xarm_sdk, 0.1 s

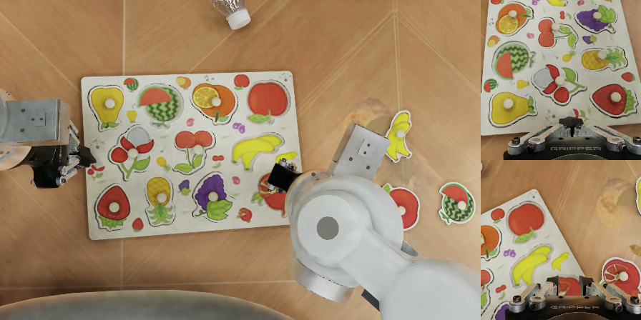R 401 -228 47, 28 -13 -95, -43 -90 -1, 25. L 426 34 18, -1 -42 -91, -100 2 0, 0. Camera 300 -4 846, 15 -19 -97, -3 -98 18
right.set_servo_cartesian([401.1, -228.3, 47.1, -179.4, -18.0, -25.9])
right.set_gripper_position(208)
left.set_servo_cartesian([426.1, 34.4, 17.9, 180.0, -25.0, -91.1])
left.set_gripper_position(0)

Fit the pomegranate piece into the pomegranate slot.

right.set_servo_cartesian([379.8, -280.6, 43.3, -180.1, -19.4, -29.1])
right.set_gripper_position(218)
left.set_servo_cartesian([425.8, 34.3, 17.9, 180.0, -25.0, -91.1])
